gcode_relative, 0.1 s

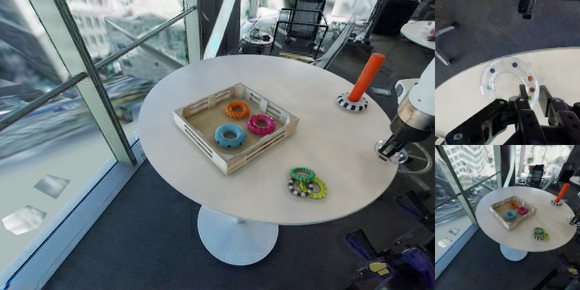R 395 -79 44, 4 -31 -95, -9 95 -31, 21. Camera 290 524 479, 60 -34 -73, -48 -88 1

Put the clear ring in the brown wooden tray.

G91 G1 X0.3 Y0.2 Z4.0 A0.0 B0.0 C0.0 S5.3
